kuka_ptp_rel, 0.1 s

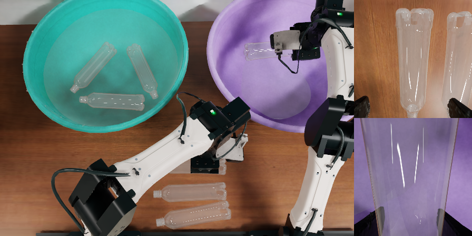R joints -9 139 135 -65 -7 -103, 555 -313 131, 39 7 -92, 92 8 39, 49. L joints -51 107 89 -73 0 40, 219 -21 126, 0 1 -100, -100 2 0, 70. Camera 19 34 900, 37 1 -93, -1 -100 -2

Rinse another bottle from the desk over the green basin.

R: GRIP(6.7)
L: GRIP(70.9)
